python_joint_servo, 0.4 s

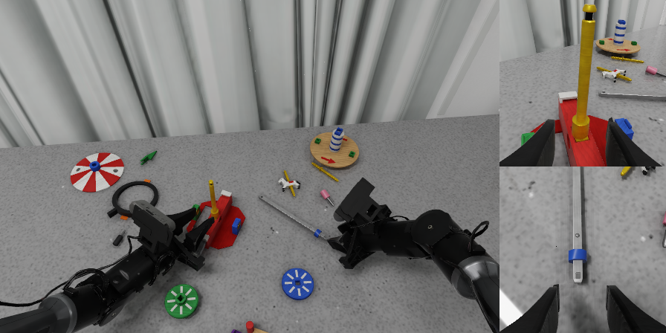R joints -7 82 -49 44 42 -82, 342 -242 41, 46 40 -79, 69 -72 4, 33. L joints -28 101 -45 22 -45 -15, 388 30 71, 72 -68 -17, -69 -73 0, 34. Camera 2 -30 654, 66 -7 -75, -10 -99 0
right.servo_j([-0.117, 1.437, -0.859, 0.776, 0.739, -1.439])
right.gripper.move(0.033)
left.servo_j([-0.493, 1.756, -0.782, 0.390, -0.787, -0.269])
left.gripper.move(0.034)

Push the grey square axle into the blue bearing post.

right.servo_j([-0.051, 1.516, -0.847, 0.847, 0.640, -1.494])
right.gripper.move(0.032)
